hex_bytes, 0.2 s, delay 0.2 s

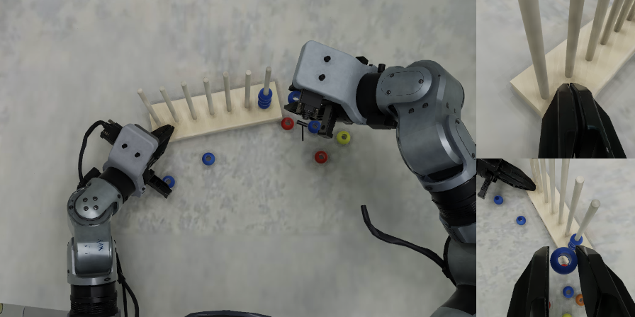R 69 665 185, -67 72 18, 30 4 95, 18. L -103 819 177, 53 44 73, 80 2 -59, 0. Camera 844, 0 99 17, 100 0 0

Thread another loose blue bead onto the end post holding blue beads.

8758238A28197F67DCF238047F87F88138017F7FFF
